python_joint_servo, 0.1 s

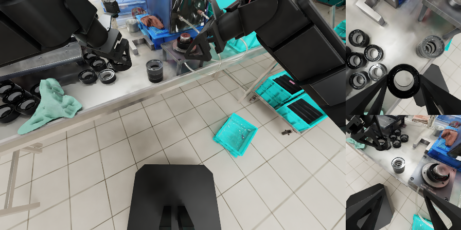R joints -63 34 53 -107 -74 3 67, 567 -37 151, 32 67 -67, 91 -42 0, 85. L joints 80 -52 -78 117 81 42 -74, 563 204 112, 38 -16 -91, -38 -93 0, 66. Torso joints 100. Base. Camera 219 27 343, 49 -1 -87, 1 -100 2
right.servo_j([-1.095, 0.602, 0.931, -1.864, -1.296, 0.058, 1.167])
right.gripper.move(0.085)
left.servo_j([1.395, -0.903, -1.366, 2.036, 1.410, 0.725, -1.295])
left.gripper.move(0.066)
torso.move(0.100)
base.move(0.000, 0.000, 0.000)

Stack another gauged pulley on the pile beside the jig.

right.gripper.move(0.086)
left.servo_j([1.453, -0.845, -1.412, 2.021, 1.453, 0.691, -1.278])
left.gripper.move(0.055)
base.move(0.000, 0.000, -0.001)
